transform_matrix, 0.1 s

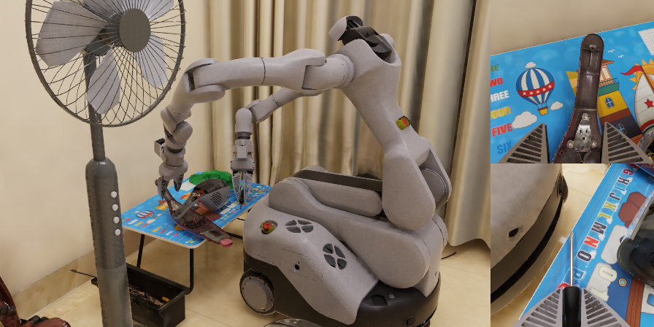R 462 -29 23, -27 42 -86, 84 54 0, 16. L 595 244 112, 41 -25 -88, -22 -96 17, 59. Camera -689 1515 875, 56 -76 -34, -81 -59 0
right matrix: -0.463 0.843 -0.274 0.462 0.729 0.538 0.422 -0.029 0.504 -0.005 -0.864 0.023; gripper: 0.016
left matrix: 0.885 -0.225 0.408 0.595 -0.129 -0.960 -0.249 0.244 0.447 0.168 -0.879 0.112; gripper: 0.059

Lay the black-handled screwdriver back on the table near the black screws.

right matrix: -0.467 0.843 -0.266 0.468 0.726 0.538 0.429 -0.024 0.504 0.007 -0.863 0.024; gripper: 0.000
left matrix: 0.885 -0.225 0.408 0.595 -0.130 -0.960 -0.248 0.244 0.447 0.167 -0.879 0.112; gripper: 0.060
